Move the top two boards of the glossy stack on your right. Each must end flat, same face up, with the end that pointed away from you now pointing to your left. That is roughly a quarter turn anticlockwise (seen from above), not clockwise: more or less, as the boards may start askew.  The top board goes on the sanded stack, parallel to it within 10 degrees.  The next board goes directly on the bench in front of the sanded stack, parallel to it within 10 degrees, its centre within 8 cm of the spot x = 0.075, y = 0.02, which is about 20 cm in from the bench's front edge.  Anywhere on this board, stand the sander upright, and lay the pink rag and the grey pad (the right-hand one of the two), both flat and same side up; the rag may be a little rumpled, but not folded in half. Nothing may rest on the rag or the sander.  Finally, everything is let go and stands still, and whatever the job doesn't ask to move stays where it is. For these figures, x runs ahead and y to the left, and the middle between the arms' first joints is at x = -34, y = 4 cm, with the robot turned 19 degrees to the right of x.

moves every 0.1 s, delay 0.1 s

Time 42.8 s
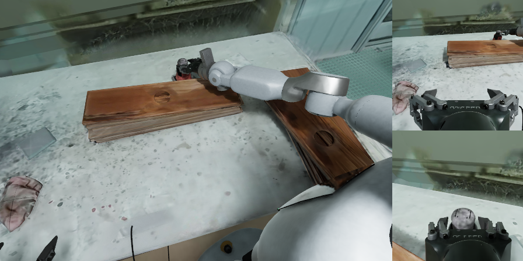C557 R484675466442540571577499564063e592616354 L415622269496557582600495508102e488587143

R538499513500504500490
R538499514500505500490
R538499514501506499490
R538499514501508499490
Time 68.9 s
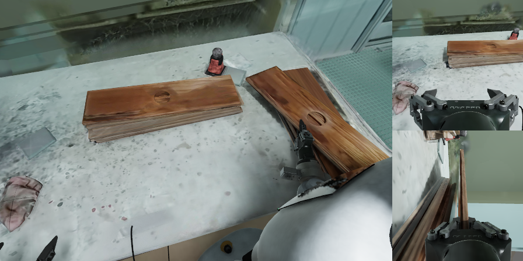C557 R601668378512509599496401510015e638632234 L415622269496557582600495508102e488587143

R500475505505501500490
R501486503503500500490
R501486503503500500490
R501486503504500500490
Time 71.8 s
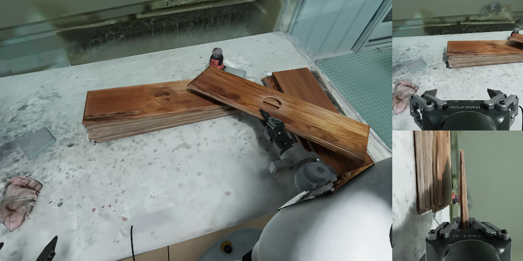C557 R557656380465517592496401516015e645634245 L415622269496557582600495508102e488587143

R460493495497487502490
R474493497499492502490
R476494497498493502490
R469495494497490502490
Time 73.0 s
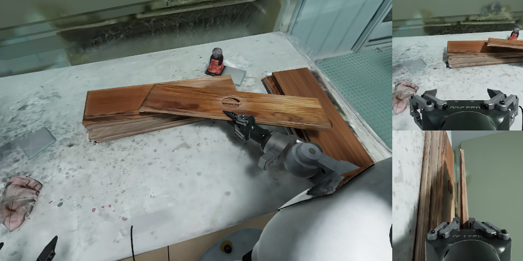C557 R521652374431522569492403524015e646641266 L415622269496557582600495508102e488587143

R462499483496488502490
R475499489497492502490
R477501488497493502490
R471503483497492502490
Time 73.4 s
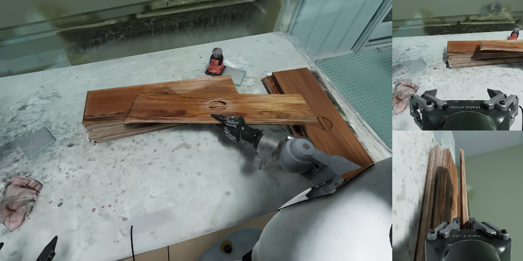C557 R510651369423524559490404526015e644644271 L415622269496557582600495508102e488587143

R464504477497490502490
R475502484497493502490
R478505484497494502490
R474508480497494501490
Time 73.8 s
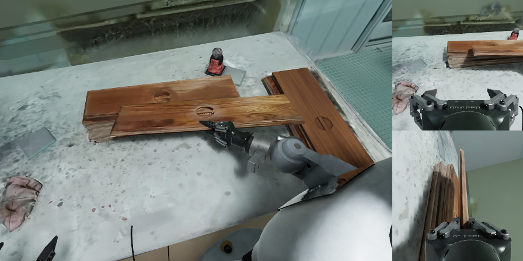C557 R500653363417524551488404527015e640646275 L415622269496557582600495508102e488587143

R468510472497492502490
R477506480497494502490e493504508
R480509482498496501490e494503507
R478512479498496501490
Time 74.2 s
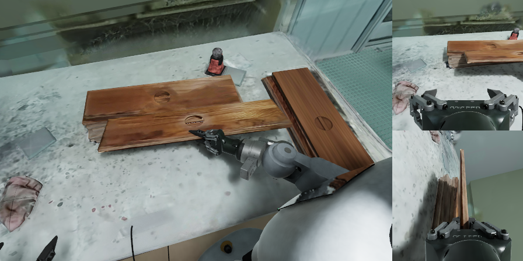C557 R491657355413525543487405528015e637648276 L415622269496557582600495508102e488587143

R473516471497494502490
R480511478498496502490
R483511481498498501490
R481514478498498501490e492503504
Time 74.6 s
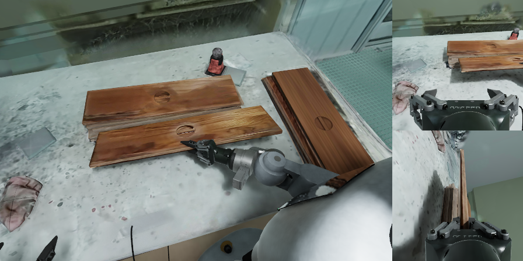C557 R483662348411525539486405528015e634649277 L415622269496557582600495508102e488587143

R476519471497496502490e491504505
R482514478498496501490
R492506490e498501509 Le500500500
R496498497e503499516 Le500500500
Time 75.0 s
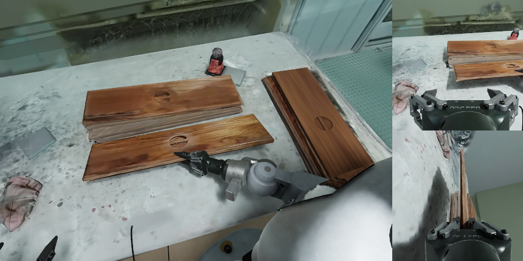C557 R478668340410525536485405529015e632650279 L415622269496557582600495508102e488587143

R496497497e504499519 Le500500500
R489506486
R489507486e496501507 Le500500500
R493506489e499500513 Le500500500
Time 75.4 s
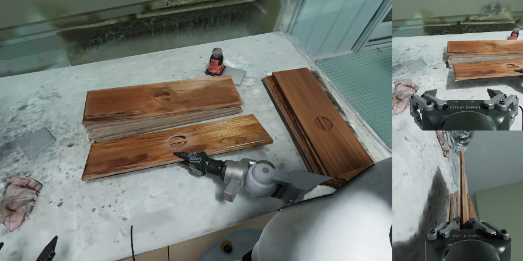C557 R476669339410525536485405528015e633650284 L415622269496557582600495508102e488587143

R496499496e502498518 Le500500500
R490506490
R490507487e494502506 Le500500500
R493506488498498501490e498500511 Le500500500
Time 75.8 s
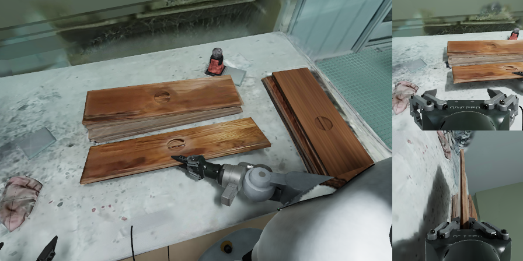C557 R475672337410525536485405528015e633649289 L415622269496557582600495508102e488587143

R496499496e501498517 Le500500500
R497498500e500498518 Le500500500
R490509487
R489510485
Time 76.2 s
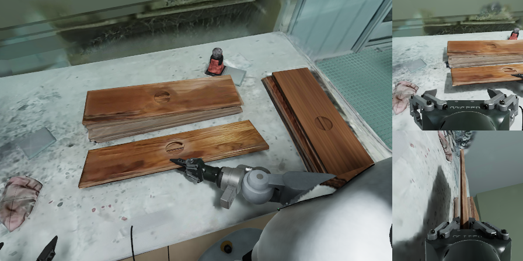C557 R474673335410524536486405528015e633649294 L415622269496557582600495508102e488587143

R493507489e495501506 Le500500500
R498501497e500498515 Le500500500
R494508494
R494508493e495500509 Le500500500
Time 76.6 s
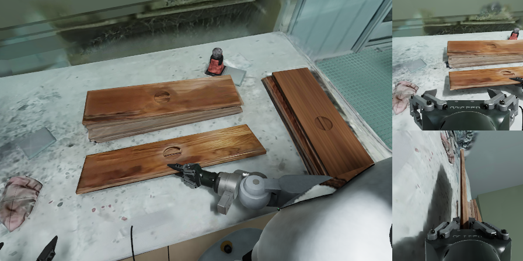C557 R472676332410524535486405529015e631649295 L415622269496557582600495508102e488587143

R496506494e497499513 Le500500500
R495507494
R495506496e495500508 Le500500500
R497506495e497498513 Le500500500
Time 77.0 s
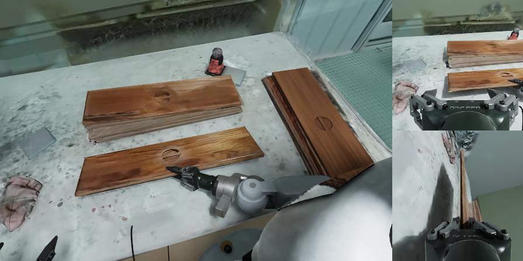C557 R470679330410524535486405529015e629649298 L415622269496557582600495508102e488587143

R495506493
R496504497e496499508 Le500500500
R495509494499499500490
R496505495e496500506 Le500500500
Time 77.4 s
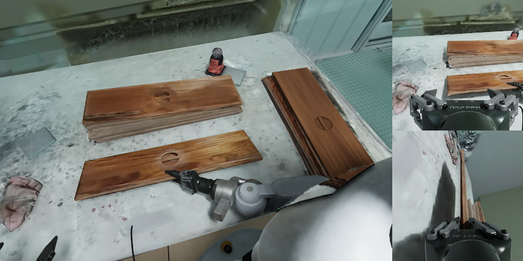C557 R469681328409524535486405529015e628649300 L415622269496557582600495508102e488587143

R496505497
R497506498
R498508498
R498508498
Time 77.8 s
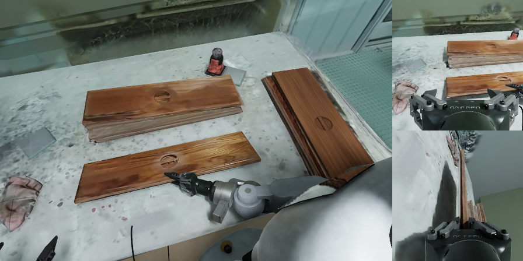C557 R468684328409524534486405529015e627650301 L415622269496557582600495508102e488587143

R498507498
R499507498
R499506498
R499505498
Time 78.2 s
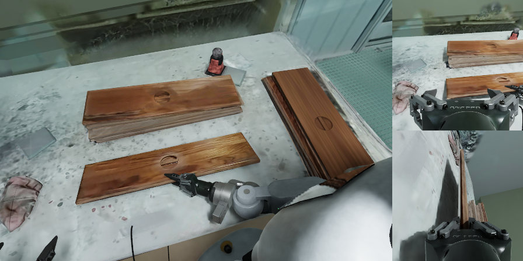C557 R468686328409524534486405529015e626650300 L415622269496557582600495508102e488587143

R499505498
R499506498
R499505498e499502494
R499504497e499502494
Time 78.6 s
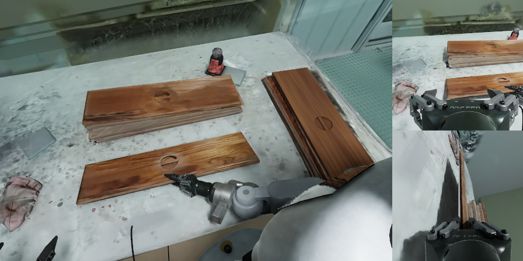C557 R468687328409523534486405528015e626650300 L415622269496557582600495508102e488587143

R500503498
R500503498
R500503498
R500503498
R500503499
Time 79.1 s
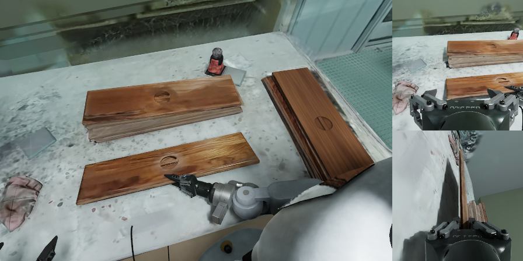C557 R468687327409523534486405529015e626650299 L415622269496557582600495508102e488587143

R500503499
R500502499
R500502499
R500502499
R500502500
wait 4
R500503500496500499540
